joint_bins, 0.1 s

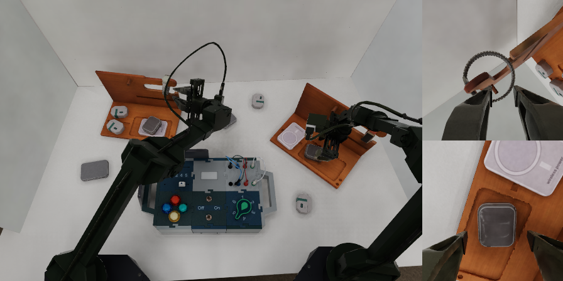R joints -10 20 26 13 39 -88, 370 -354 65, 7 12 -99, 92 -40 1, 68. L joints -36 59 -29 75 82 4, 552 121 147, 60 76 -27, -58 17 -80, 22. Camera -3 -1 871, 46 0 -89, -3 -100 -2

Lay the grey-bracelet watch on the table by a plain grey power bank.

128 130 128 128 127 127 255 129 128 128 128 127 128 79
